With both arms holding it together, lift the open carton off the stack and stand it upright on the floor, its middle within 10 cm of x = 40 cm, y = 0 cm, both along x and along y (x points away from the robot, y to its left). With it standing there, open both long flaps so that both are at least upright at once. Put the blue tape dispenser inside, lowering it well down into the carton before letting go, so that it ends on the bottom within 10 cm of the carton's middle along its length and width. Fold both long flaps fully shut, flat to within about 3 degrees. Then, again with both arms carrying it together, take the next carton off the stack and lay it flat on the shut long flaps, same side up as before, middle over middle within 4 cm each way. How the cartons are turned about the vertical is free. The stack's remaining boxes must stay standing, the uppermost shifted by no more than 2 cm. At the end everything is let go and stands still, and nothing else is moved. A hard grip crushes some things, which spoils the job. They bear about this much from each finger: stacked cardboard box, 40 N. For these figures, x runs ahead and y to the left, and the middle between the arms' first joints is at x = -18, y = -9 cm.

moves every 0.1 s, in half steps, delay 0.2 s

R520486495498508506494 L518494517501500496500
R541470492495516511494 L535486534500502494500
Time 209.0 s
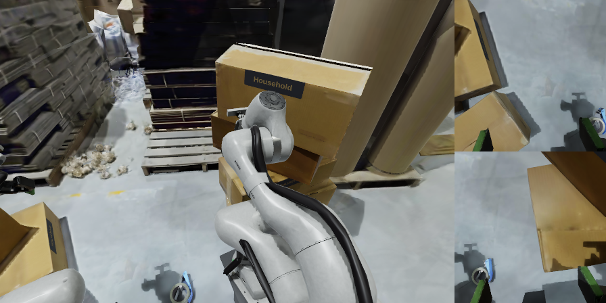C541 R510643411479589541591503541088e550628274 L335642358482589541590499543088e413595231

R559460487495520513488 L549480548500504492493
R560460485495522513493 L547478550499502489493
R557466486494524515487e451494489 L547480548501502490491
R557464486496522515493e447490490 L548480546501502490500
R559466487496522515487 L548480546501502490493
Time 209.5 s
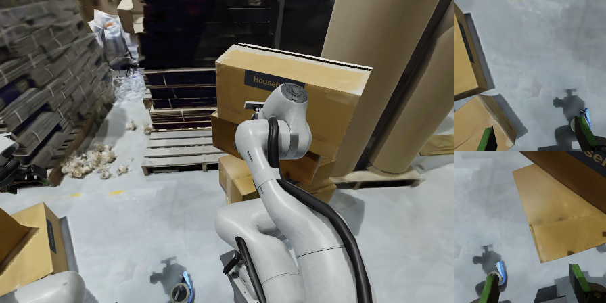C541 R522634408475587542596516523073e543628272 L346638368489590542591492541080e408591234

R558466484496524515493 L548480546501502490500
R556466484495524517487 L547478548501502490493
R556464484497522518493 L549478548501502490500
R560466485498522516488e456474503 L548478546501500490494
R562468485498522516493e451470506 L547480548503500490500
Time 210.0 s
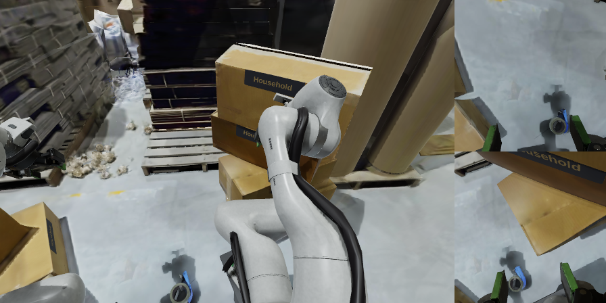C541 R537625404472584546595531501052e533626271 L358633380498590543591484539070e403585240

R560468485498524516488 L548480546503502490493
R558466484497522518493 L547480548503502490500
R555464486497522520488 L549478548503500490493
R557466488497522520493 L549480550503500490500
R561468489497522518489 L549480548503502490493
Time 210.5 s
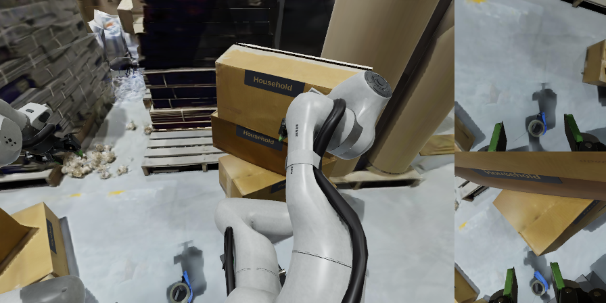C541 R553616400469580551587546480036e525620272 L370627392506589545589475538062e399580247

R561468487497522518494 L547480548503502490500
R561468489497522518489 L549478548503502490493
R560468493497520518494 L549480548504500491500
R562472493497520520491 L549480548505500489494
R564472494497520520495 L549482548503502488500
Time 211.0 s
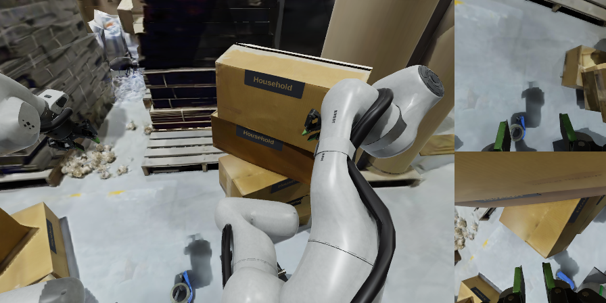C541 R568608398468576556572558463018e526612276 L383622403514587547587467537052e396575255

R565472498495520519490 L548480546503502490492
R562474500495520519495 L549480548503502490500
R565476505494520521493 L552480547504502491493
R566478507494520521500 L549482548504502491500
R565480511492520521494 L547482550504500491494
